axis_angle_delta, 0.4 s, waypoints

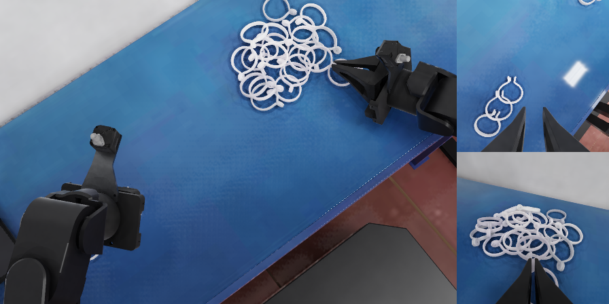R 519 -207 37, 87 37 -34, 39 -92 2, 3. L 516 163 102, 8 -40 -91, -73 -65 22, 19. Base. Camera 328 143 885, 21 -15 -97, -59 -80 0

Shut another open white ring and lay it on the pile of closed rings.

right position: 0.2 0.2 0.4; rotation: 0.45 -0.81 0.37 0.8; gripper: 0.0
left position: -0.1 2.2 -1.4; rotation: 0.40 -0.21 -0.89 15.6; gripper: 2.0
base: 0.0 0.0 0.0
